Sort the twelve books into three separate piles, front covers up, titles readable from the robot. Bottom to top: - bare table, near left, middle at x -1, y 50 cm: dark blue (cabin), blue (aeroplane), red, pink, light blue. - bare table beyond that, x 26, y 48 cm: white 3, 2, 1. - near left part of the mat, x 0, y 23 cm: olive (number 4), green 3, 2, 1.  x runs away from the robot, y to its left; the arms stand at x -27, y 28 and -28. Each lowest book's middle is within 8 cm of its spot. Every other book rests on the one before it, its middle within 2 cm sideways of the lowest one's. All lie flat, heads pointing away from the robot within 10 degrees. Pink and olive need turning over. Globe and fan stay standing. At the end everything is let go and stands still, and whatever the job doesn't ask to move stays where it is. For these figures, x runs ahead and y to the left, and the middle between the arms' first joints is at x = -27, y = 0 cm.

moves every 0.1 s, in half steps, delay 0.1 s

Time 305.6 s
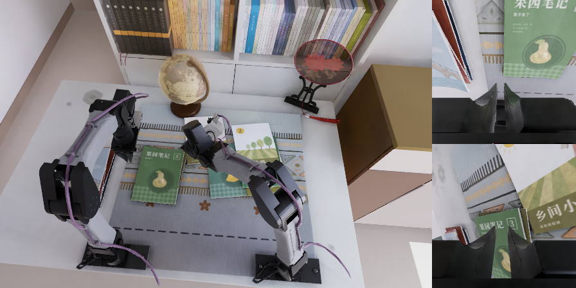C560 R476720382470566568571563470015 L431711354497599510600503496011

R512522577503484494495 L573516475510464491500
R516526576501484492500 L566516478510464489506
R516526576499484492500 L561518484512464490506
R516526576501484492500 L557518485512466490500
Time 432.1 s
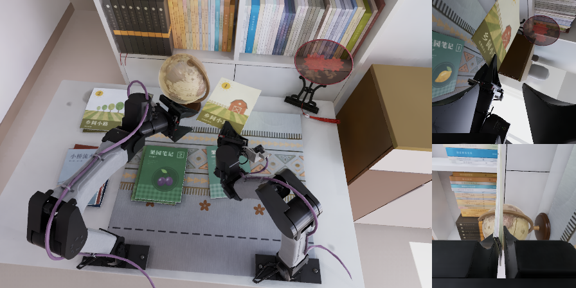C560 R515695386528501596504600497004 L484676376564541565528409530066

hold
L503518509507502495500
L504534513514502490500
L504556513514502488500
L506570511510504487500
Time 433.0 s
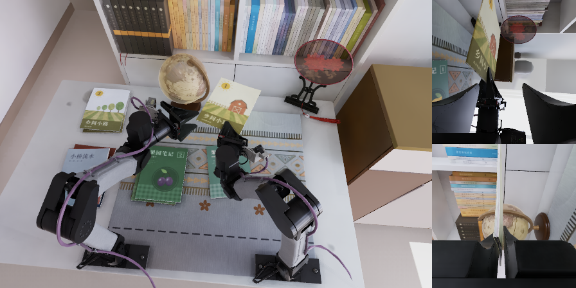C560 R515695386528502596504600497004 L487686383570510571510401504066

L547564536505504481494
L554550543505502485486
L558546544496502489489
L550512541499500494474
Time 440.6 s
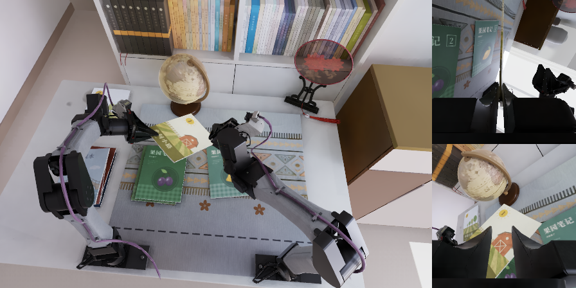C560 R505679372490529595575565488029 L450698375584543533536410525004

R503490494490476476500 L419516535509498493496
R505490493492476476492 L417518539506492491496
R505488493492476476492 L418520543504490488496
R506490491490476476500 L420520544502486488496
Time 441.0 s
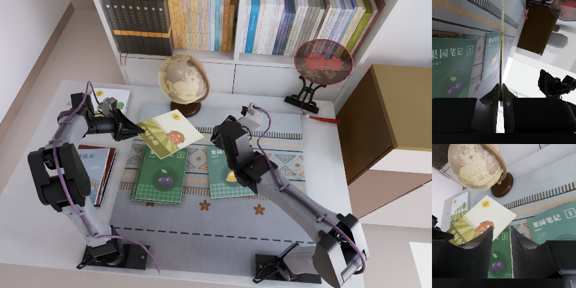C560 R506679370484539591584554492022 L436700380581543539536410524004

R506490491490476476500 L422518546502484486496
R508490491491476478500 L422518546501482484496
R508494489489474478500 L421516548499480482496
R510496487489474478494 L421518548497478479496
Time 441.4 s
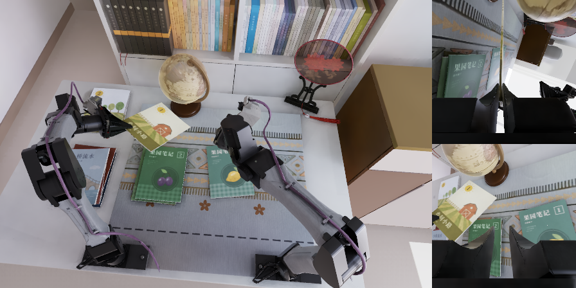C560 R507678368480548585590543497022 L423703388576541550533409524004

R508494487489474478494 L422518546497476479496
R508496487489474478500 L422518544495476479496
R510498487489474478500 L421518540494474477496
R512502488487474478500 L419520539494474477496
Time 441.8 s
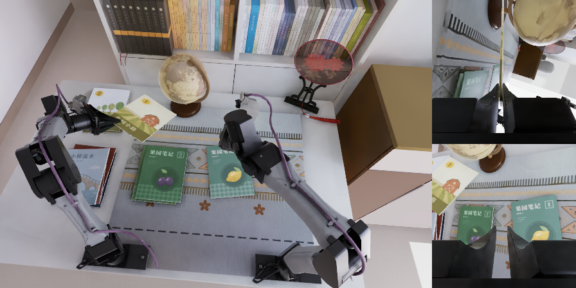C560 R509677364476557579594532505016 L410705396569537562528407524004

R512506488485474477500 L417524537492474474496
R510508487485474477494 L418528533492474474496
R510514487485472477494 L416528533492474474496
R512518488485472477500 L414528530492474476496
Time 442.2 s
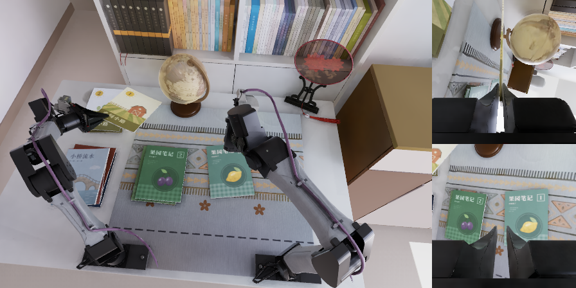C560 R511676360474565571596523514010 L397706402560532573520405525004

R514516488485472477500 L410532528494474477496
R514514488485472477500 L408536528493474479496
R514514490485474479500 L411538524493474481496
R509514495488478484500 L434536518491480482496
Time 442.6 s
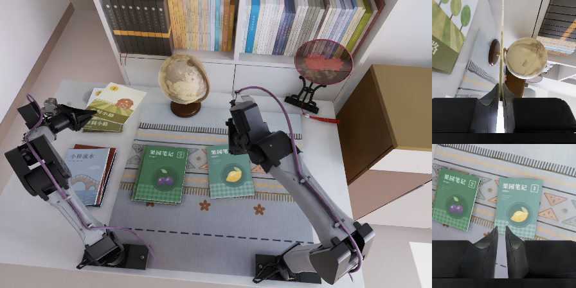C560 R514676355474574562596513524010 L384708407551527582512404525004

R508514499490482488500 L443534515492484485496
R509514497490484488500 L447532514494486487496
R508514499489484490500 L445534513496486489496
R506514501491486490500 L446536509496488489496
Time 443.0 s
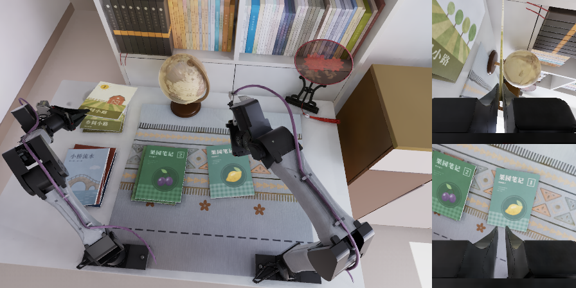C560 R516676353474578558595509531010 L378709409545526585507404525004

R506516503493488493500 L452536508496490489496
R506516503493490493500 L458534507495492491496
R506516503493490493500 L465532506495492491496
R506514503493492495500 L465532506495492493496
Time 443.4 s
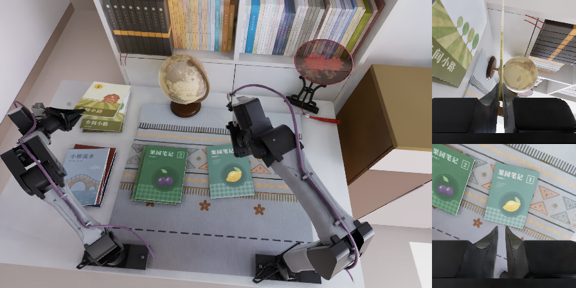C560 R517676352474579555594506535010 L373710410542525587504403525004

R503514505493492495500 L463532506495492493496
R503516505493492495500 L463536506495492493496
R501516506493494495500 L467534505495494493496
R501516506494496497500 L473532502495496493496
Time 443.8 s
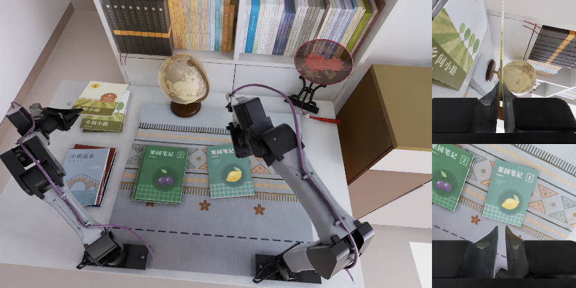C560 R518676351475581553593505537010 L371710410539525589502403526004

R501514508494496497500 L479530503497498493496
R501514508494498499500 L479530503497498493496
R501514508 L482532501495498493496
R500516510 L482534501495498493496
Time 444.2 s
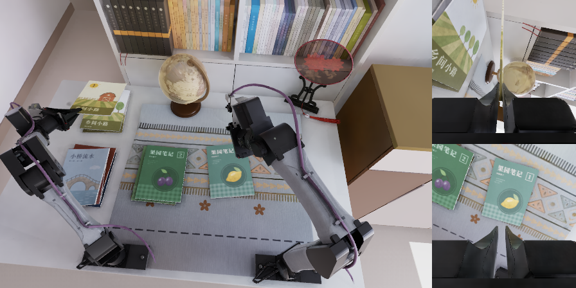C560 R518676352475581553593505537010 L370710411539524589502403525004

R499514506 L486530498495498495496
R499508504 L492516499
hold
L500496502
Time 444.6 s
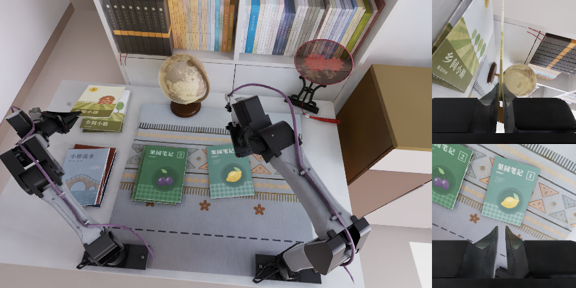C560 R518678352474582551592505538010 L368714411538525589499404528004

hold
hold
hold
R512500486493490491490 L506524501500504500496
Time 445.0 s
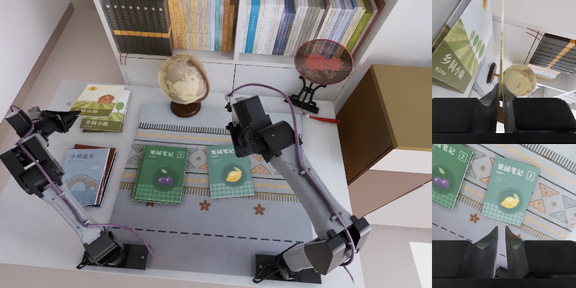C560 R518678352474582551592505538010 L368714411538525589500404527004

R527500472487478482490 L507546505
R520498479492480485500 L508560503
R507498495499486492500 L508560501
R500500500500492498500 L510544500500504502514
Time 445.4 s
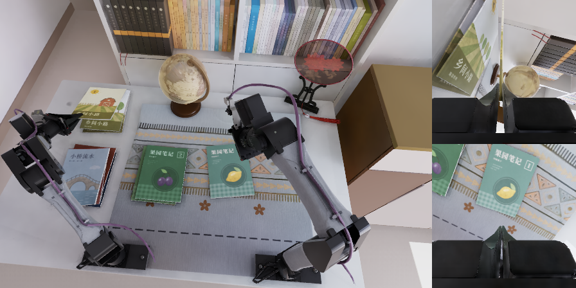C560 R521678349477587545589501545000 L367721411539525589499404528004

L511532496497504504508
L511532494490506513513
L511538494481506519506
L506538499479506531509
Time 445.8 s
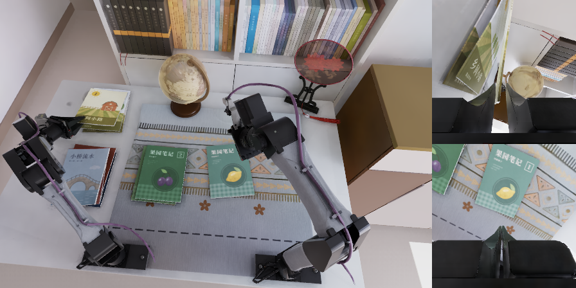C560 R521678349476587544589501546000 L369726409541532585497407536019

L501536506479508539505
L500536510477508543508
L504536515474510544506
L505538505478508537500
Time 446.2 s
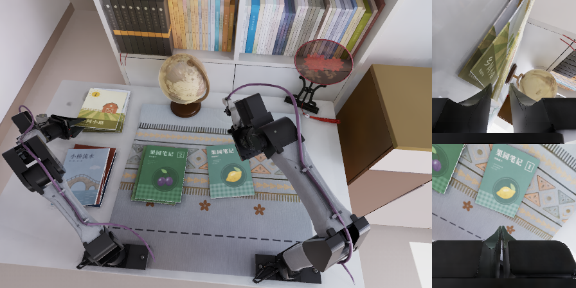C560 R521678349476587544588501547000 L368729409538549578510414550029

L503540492483508530500
L501534472489504520500
L499524459493504515500
L502498452494504513500
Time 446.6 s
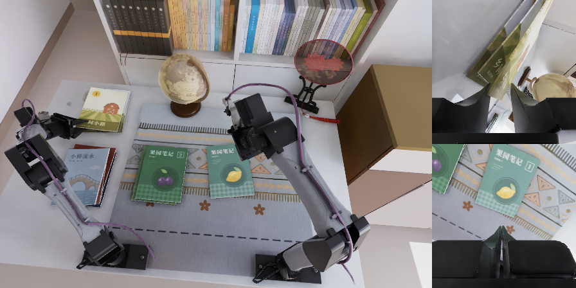C560 R521678349476587544588501547000 L369734407536558573519419555029

L495464446492502513500
L485418455495500515508
L481398468501502518508
L483402481503502521505
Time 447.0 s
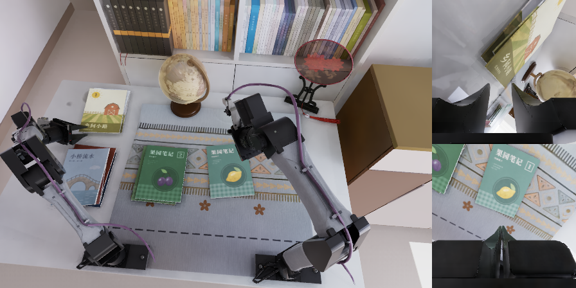C560 R521678349476587544588501547000 L369729399538562569517422561037

L483428491503502519500
L485440491501502518505
L487446490497502518505
L486444490497500518500
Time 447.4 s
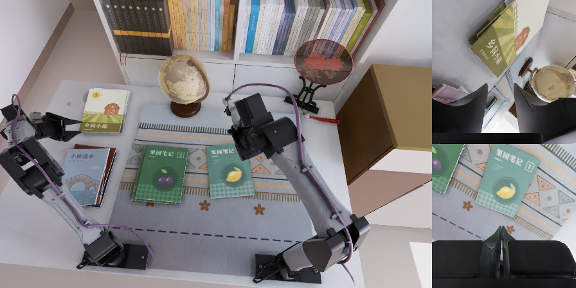C560 R521678349476587544588501547000 L369722398537564567519424562041

L485446493501500518500
L487450492501500518500
L487452492501500516500
L487452492501500516500
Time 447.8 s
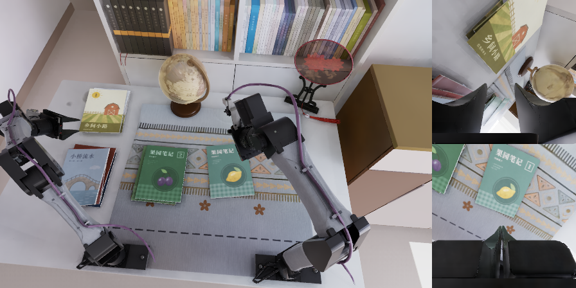C560 R521678349476587544588501547000 L368718397536566565521426564042

L487450492501500516500
L489452490501500516500
L489458492501500516500
L491462492502500514500
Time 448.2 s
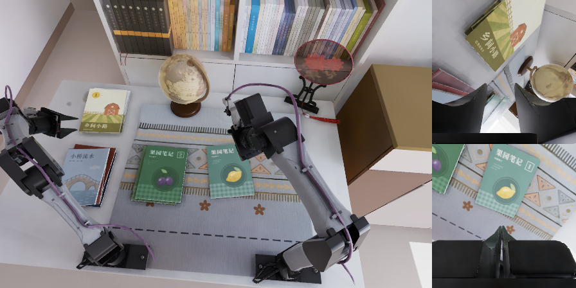C560 R521678349476587544588501547000 L367715397535568565522427565042

L491466494504502515500
L493470495504502513500
L493472493504500513500
L493474493502500512500
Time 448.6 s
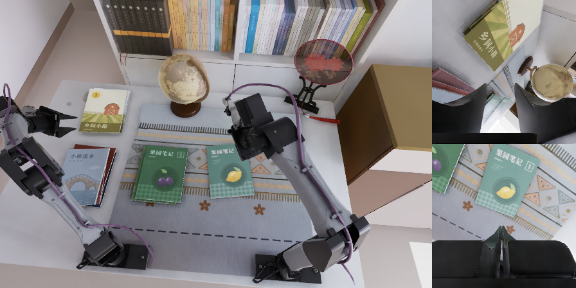C560 R521678349476587544588501547000 L367714397534568565523427564042

L495478493502500511500
L497488493501500506500
L499500494
L501510496
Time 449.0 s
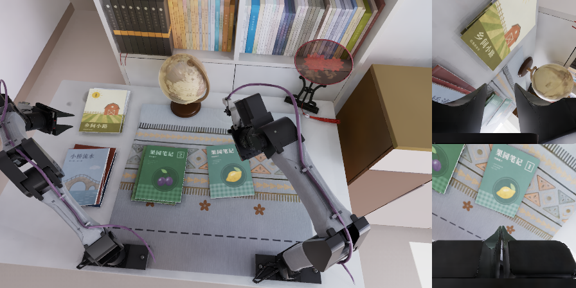C560 R521678349476587544588501547000 L366710396531568566527427563042

L503512496
L505510497
L504510499
L502506500
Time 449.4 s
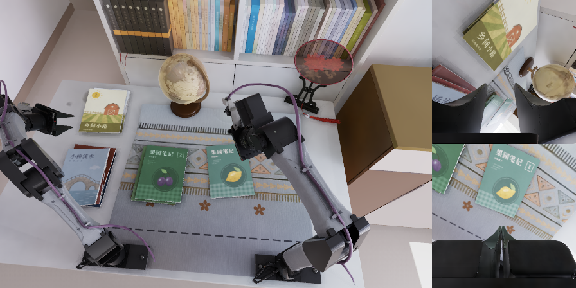C560 R521678349476587544588501547000 L366711396531569566527427563042

L502504500
L502504500
L502504500
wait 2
R487514504498490498514 L531498499502502502500
R474528510496480497509 L560494496503504507500
R462540512497472495507 L582482493503504509500
R456544511497466495507 L596466497506504511500
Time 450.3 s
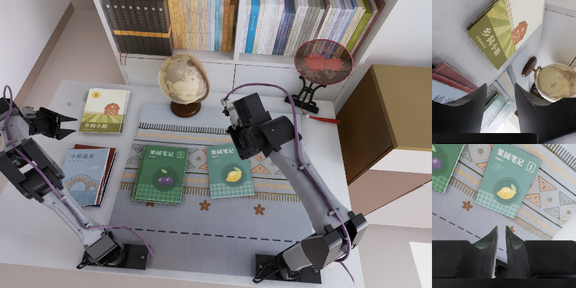C560 R519681351475587541586501550010 L372713394530569565529428563042

R457548505495462495509 L596462495508504511500
R457552503493460495505 L593470489504502511500
R468544499495470495500 L562484492501500506500
R468544497495468495509 L560488490501500508500
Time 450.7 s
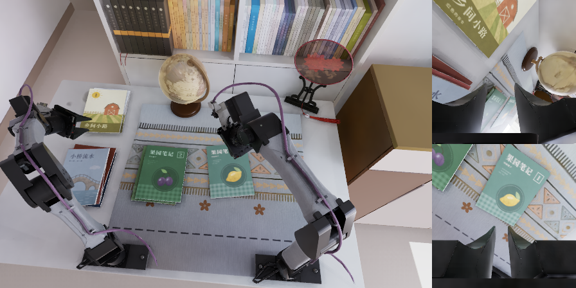C560 R513687354471589536578501563018 L387708392528568568536427558042

R466544496495466495509 L565488486502500511500
R460552499493462495506 L580484479502502511500
R466544496495470495500 L562480490503502509500
R466540498497470495509 L559480487502500511500
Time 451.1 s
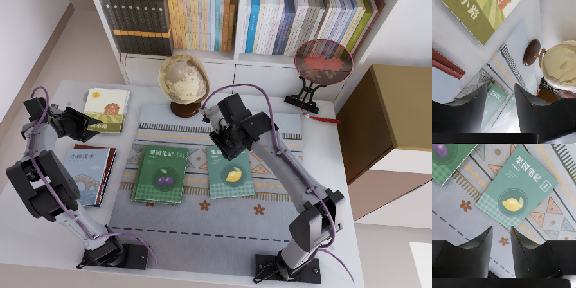C560 R509693354469591528569501572027 L397706388527568568541428556042

R465538500499468496509 L562486482504500513500
R461546504497462495505 L578484472504502515500
R467536501496470497500 L556482483502500511500
R465530502498468498509 L552482482504500513500
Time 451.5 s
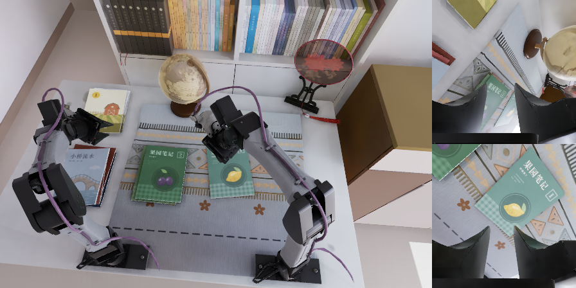C560 R506700355468592521559502581035 L408704384524568569547429553042

R461526506502466500509 L556486479504500515500
R456532511502462498506 L572484469503502519500
R462522508502470500500 L552482482504500515500
R462522508502468500509 L545480483505500519500
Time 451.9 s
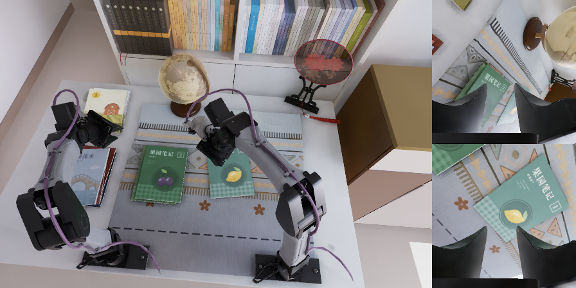C560 R502705356468594515548503588044 L419700379521567571554432549042

R460522512504466501509 L552484480504500523500
R455530513502462500505 L565480472504502527500
R451542512500458498510 L567470473505504531500
R451544512501454496510 L561468476504502537500
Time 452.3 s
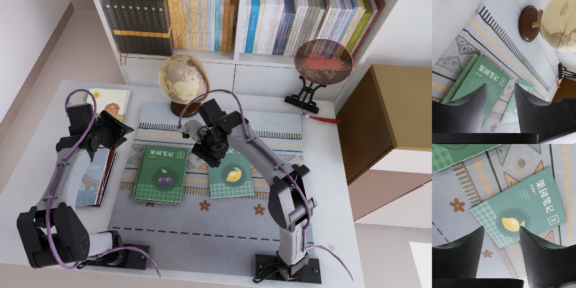C560 R498711358468594509535503594057 L430696374517567572565437543042

R456536509502458498506 L543478483503500533500
R456538509502454498509 L515486496502494523500
R451544514503450496509 L495488507504492513500
R446554518501446494514 L492488511503492509500
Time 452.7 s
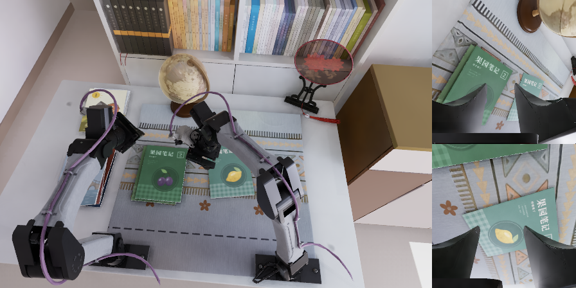C560 R492718361469595503516502599071 L435695371510569572573446542042

R447562516501442494509 L499488508503496505500
R464566508500456498505 L501486508
R481560503502472502500 L503486509
R490552500504484503500 L503486509
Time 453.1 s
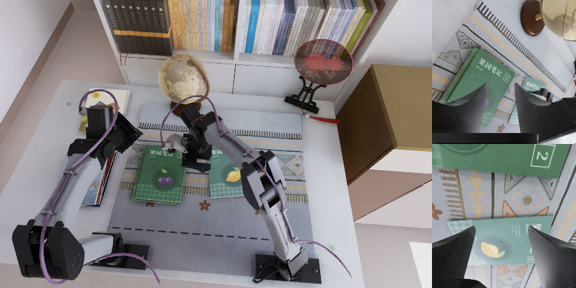C560 R487728364472596498496501600080 L435696371508569572573447543042

R498544486498488500500 L503486507
R503544480494492499500 L501492506
R501542484496492499500 L502498502
R501542482496494499500
